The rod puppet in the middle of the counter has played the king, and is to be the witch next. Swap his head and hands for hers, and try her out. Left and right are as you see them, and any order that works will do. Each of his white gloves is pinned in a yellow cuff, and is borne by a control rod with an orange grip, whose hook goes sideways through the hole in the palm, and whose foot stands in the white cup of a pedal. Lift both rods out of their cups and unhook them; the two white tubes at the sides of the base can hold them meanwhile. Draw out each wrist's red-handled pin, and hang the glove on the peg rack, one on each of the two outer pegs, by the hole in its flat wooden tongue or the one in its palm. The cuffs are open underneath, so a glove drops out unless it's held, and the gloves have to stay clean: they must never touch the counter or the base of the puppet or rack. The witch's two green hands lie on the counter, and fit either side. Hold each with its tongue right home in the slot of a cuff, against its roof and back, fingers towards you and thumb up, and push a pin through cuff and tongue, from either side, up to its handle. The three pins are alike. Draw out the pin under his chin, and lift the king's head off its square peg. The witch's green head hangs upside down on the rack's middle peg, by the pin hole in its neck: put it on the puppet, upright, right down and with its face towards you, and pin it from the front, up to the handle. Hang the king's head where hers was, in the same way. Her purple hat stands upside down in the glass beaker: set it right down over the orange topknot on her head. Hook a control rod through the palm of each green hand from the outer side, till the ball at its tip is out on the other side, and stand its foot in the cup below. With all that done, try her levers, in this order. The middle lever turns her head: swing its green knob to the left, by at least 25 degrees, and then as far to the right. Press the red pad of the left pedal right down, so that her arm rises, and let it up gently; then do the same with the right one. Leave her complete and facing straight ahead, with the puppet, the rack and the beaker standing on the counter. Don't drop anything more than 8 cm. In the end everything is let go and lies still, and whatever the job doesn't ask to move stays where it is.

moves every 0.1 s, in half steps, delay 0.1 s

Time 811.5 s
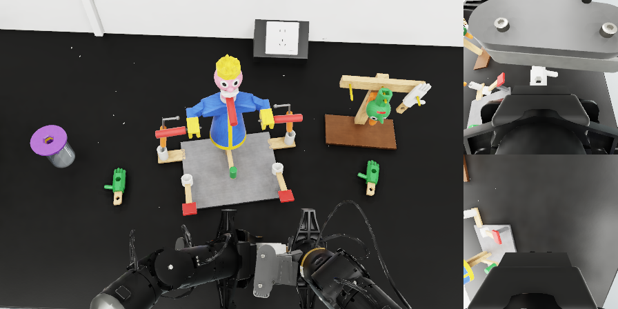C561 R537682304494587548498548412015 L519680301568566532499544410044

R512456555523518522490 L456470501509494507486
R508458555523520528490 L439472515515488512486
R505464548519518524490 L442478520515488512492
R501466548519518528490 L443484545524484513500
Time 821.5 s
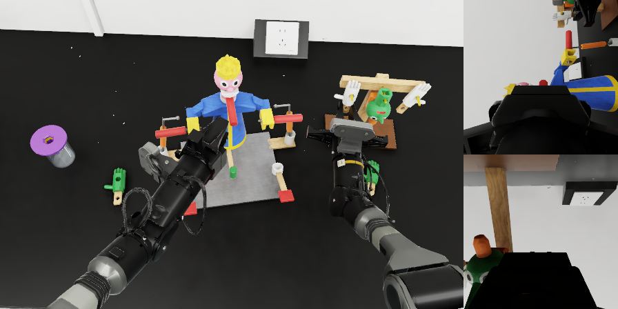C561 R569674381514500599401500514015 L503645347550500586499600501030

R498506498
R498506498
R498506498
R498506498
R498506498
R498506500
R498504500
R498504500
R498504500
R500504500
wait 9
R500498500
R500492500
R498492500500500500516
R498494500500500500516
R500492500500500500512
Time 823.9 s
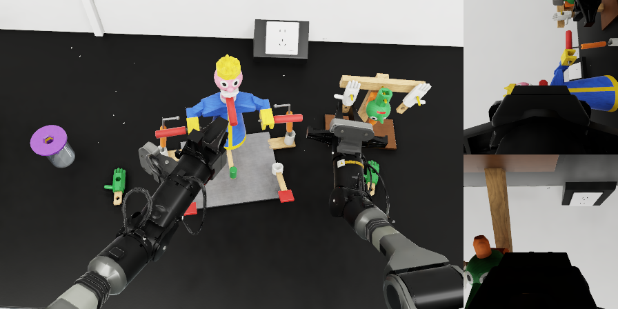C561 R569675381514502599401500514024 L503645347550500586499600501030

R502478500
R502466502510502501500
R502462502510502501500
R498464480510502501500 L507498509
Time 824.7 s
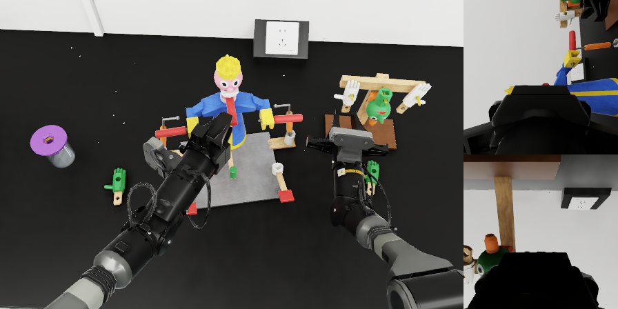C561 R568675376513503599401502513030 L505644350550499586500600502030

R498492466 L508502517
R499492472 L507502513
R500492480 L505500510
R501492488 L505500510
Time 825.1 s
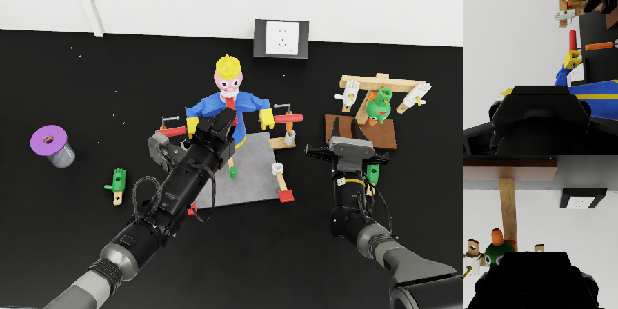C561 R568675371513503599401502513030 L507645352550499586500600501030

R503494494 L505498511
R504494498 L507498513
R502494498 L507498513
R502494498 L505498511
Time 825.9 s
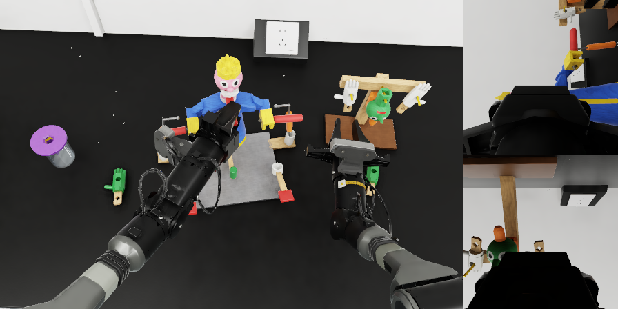C561 R568674370514501599401501514030 L509646356550500586500600501030

L500494498
L500494498
L500494498
L500494498
L500492498
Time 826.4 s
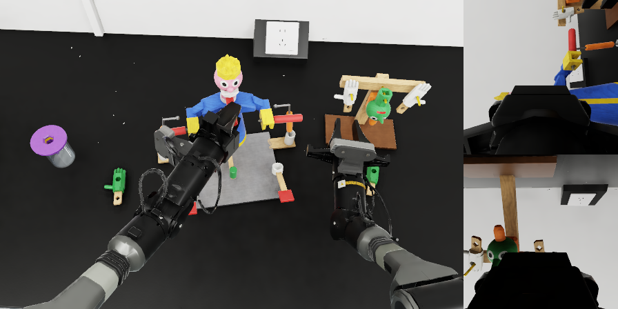C561 R568674370514501599401500514030 L509646356550501586499600500030

L498492498
L498492498
L498494498
hold
hold
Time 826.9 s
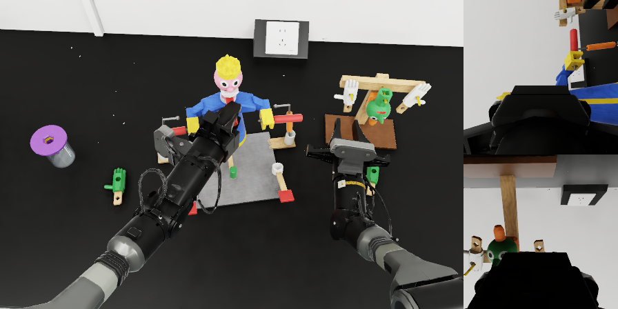C561 R568674370514501599401500514030 L509645356550500586500600500030

hold
hold
hold
L500502500500500500469
L500502500500500500469
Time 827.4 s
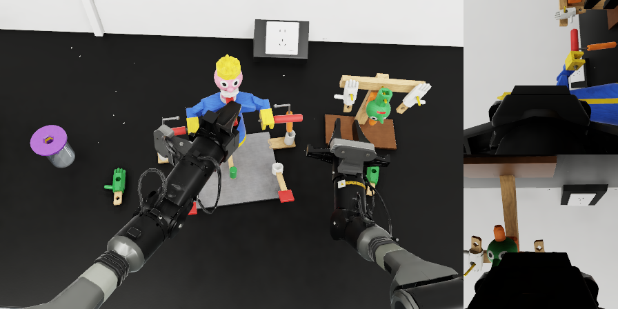C561 R568674370514501599401500514030 L509645356550500586500600500023

L500502500500500500484
L500502500500500500487
L500502500500500500487
L500502500500500500487
R498492502504502516540 L501502490
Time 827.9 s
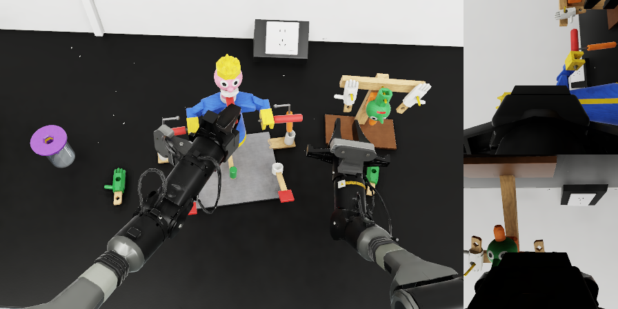C561 R568674370514501599401500514030 L509645356550500586500600500013

R497482506507504529540 L504502479
R493470507513504541527 L507502471
R491458507515504547508 L506500467
R486452504517502546500 L506500467
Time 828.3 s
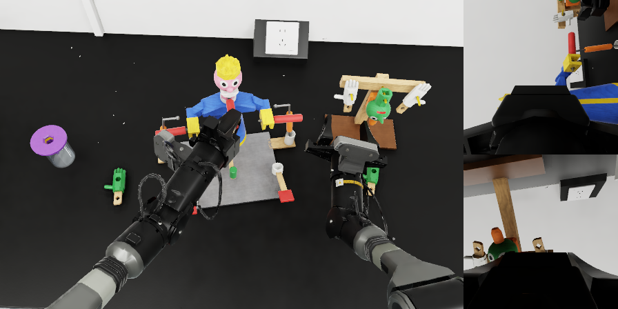C561 R567672370517501599403484517071 L509645352550501586499600500013

R484448502517500546500 L506500467
R482442498519500546500 L509502457
R480440498519498546500 L510502445
R477438496519498546500 L503514433488500499490
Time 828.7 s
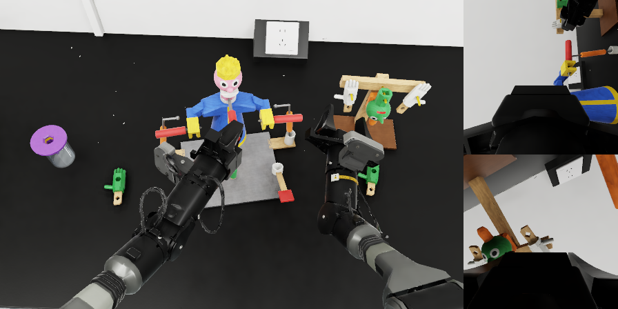C561 R565665370519497598411457516071 L510646346550501586499600500013

R477438494521496544500 L494524426476498499490
R475438491521494544500 L470524445466492498490
R473438491521494542500 L450528465459488496490
R471438489519492542500 L432520483457486495490
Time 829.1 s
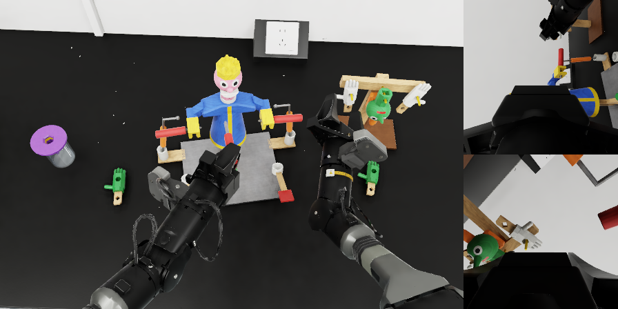C561 R561655368522491597428431510071 L506645334547512587502599486013

R469440489519490540500 L421514493457486493490
R477458494513492527500 L441516498470490497490
R477460494513492525500 L442514502469494495490
R473460493513492525500 L438512503467496494490
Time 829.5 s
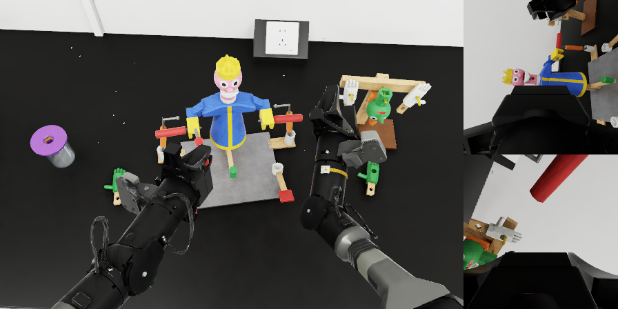C561 R558648367522487597442418502071 L495642333542522588509595472013

R475462495511490523500 L444512502467498494490
R471458493513490527500 L438504503467500490490
R467454492515488530500 L434502503464502484490
R469464493513490523500 L454508501468506487490
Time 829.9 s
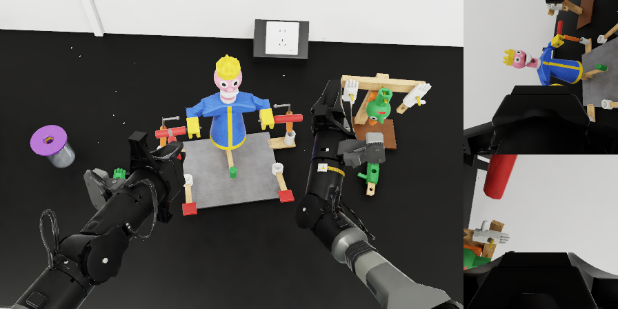C561 R556642365523484596458410495071 L484639333541532585514590459013

R467462492513488525500 L456514499468510483490
R463458490513486529500 L453520497463514478490
R458454486516482534500 L451530491461518472490
R454450487516482536500 L451532489460520468490
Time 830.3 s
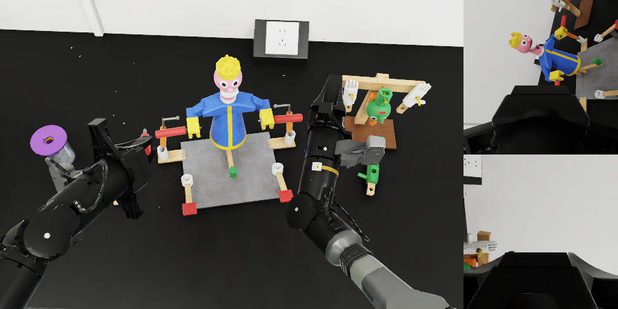C561 R552636363523481595476404487071 L472637333545539580522582448013

R452452485516480536500 L460534486464522468490
R450456487514480537500 L472536481466524466490
R448460488514478537500 L486540481470522469490
R448464488514478535500 L496540482475520473490
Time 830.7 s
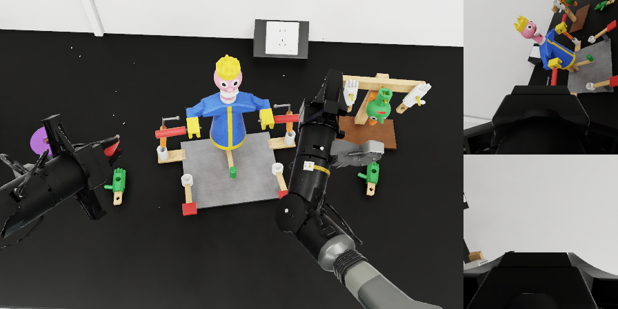C561 R547628359522477595503403476071 L459638332552542574530573438013

R444468488514476535500 L512532485479518478490
R442470488512476535500 L525532487482516480490
R441474490512476535500 L533532488482516480490
R437476491512474535500 L533530488482516480490
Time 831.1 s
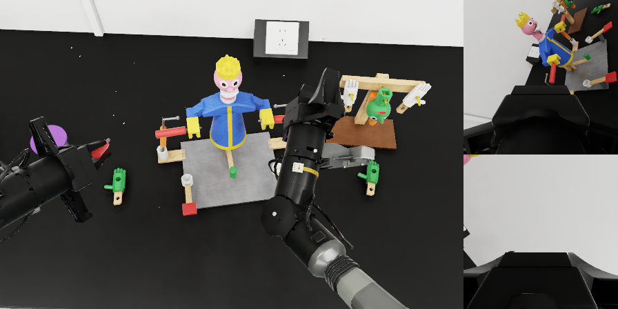C561 R541623356521475594529409469071 L456638331555542573531571436013

R435482491510474533500 L533532488480514482490
R431486494510472533500 L533532488480514482490
R427494496508472533500 L529524489484512484490
R423498496508472533500 L525514487489510487490
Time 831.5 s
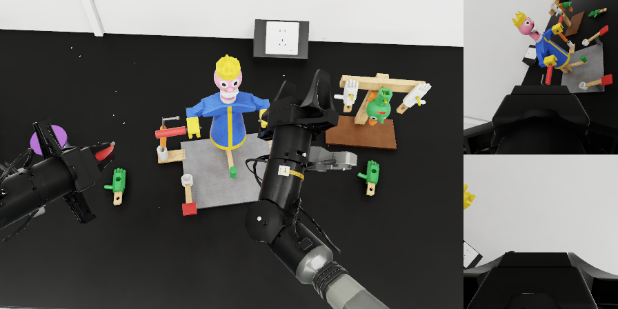C561 R535619353519473594554423467071 L457641331558543570532567433013

R419510499505470532500 L517506488493508493490
R416520501503470530500 L509502493496506496490
R412528504501468530500 L506502495
R408530504499468530500
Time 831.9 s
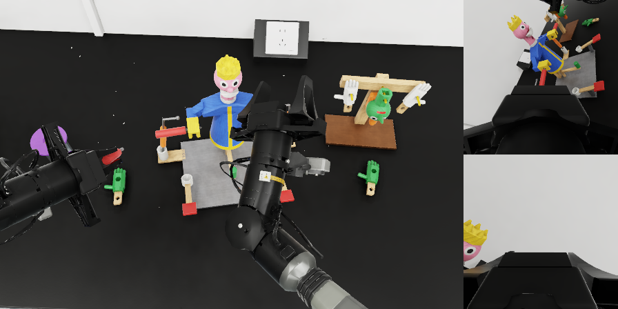C561 R526619351517473595575441470071 L460642330562543566532562429013

R406538506500468532500
R404544507498468532500
R407550510497470530500
R413550514497474525500
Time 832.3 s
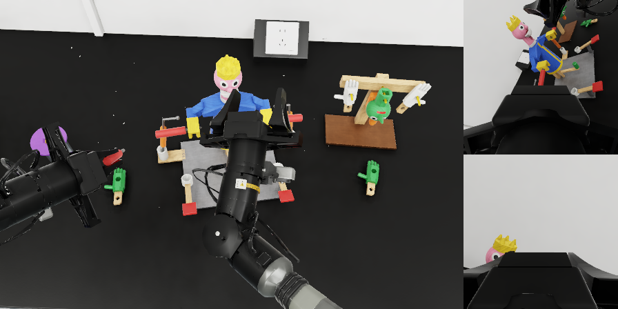C561 R516625350513477596590463479071 L460642330562543565532562428013

R423542514498476518500
R435536517498478514500
R446528518499482510500
R450522518499482506500
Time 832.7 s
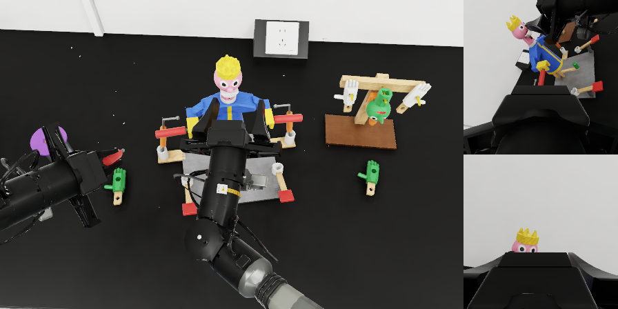C561 R509633351513481597597480484071 L460642330562543565532562428013

R452518517498482502500
R455512515500484498500
R460508517500484496500
R464504520502486496500
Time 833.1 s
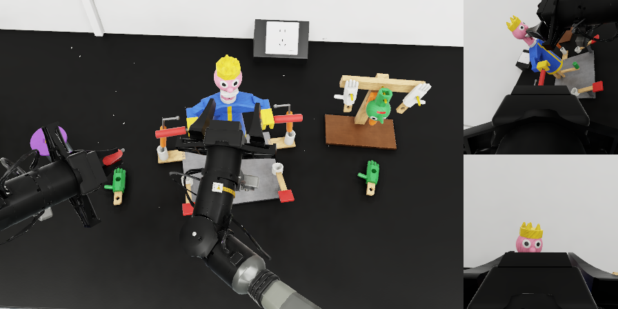C561 R508635352514483598598486484071 L460642330562543565532562429013

R466502522502486496500
R468502524502486496500
R472500519501486494500
R472498517501486492500
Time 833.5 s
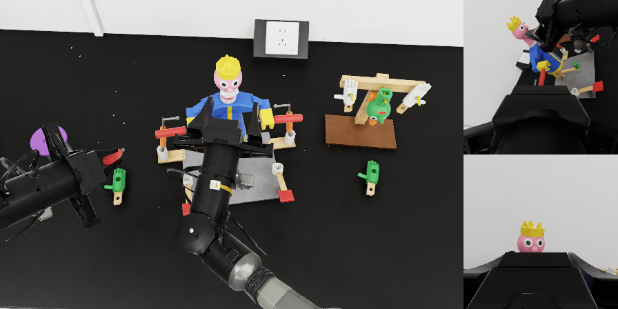C561 R508636354515484597598490483071 L460642330562543565532562429013

R471496515501484490500
R471496515503484490500
R469496513503484488500
R469496513503484488500
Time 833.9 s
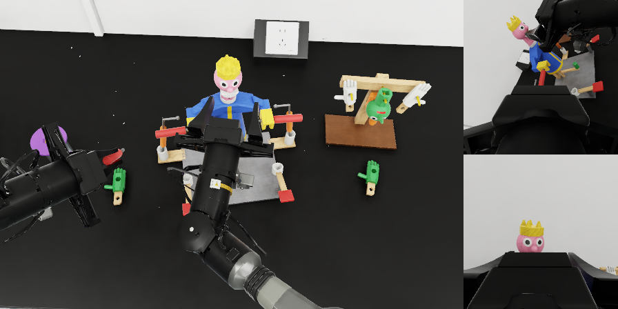C561 R508636354515484598598491483071 L460642330562543565532562429013

R473496511501486488500
R479498506501490492500
R486498504501496494500
R494500501
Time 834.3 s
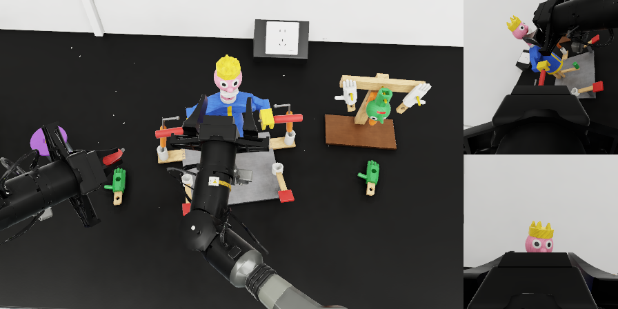C561 R504636356509483598599487489071 L460642330562543565532562429013

hold
R502496500
R502496500
R502496500
hold
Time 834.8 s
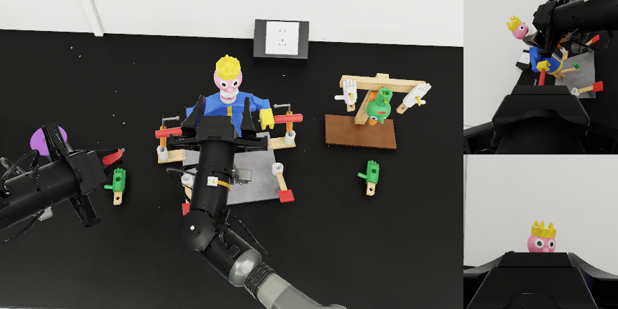C561 R504637356508483598598486489071 L460642330562543565532562429013

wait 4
R502496516
R503492532
R503496528
R505502530
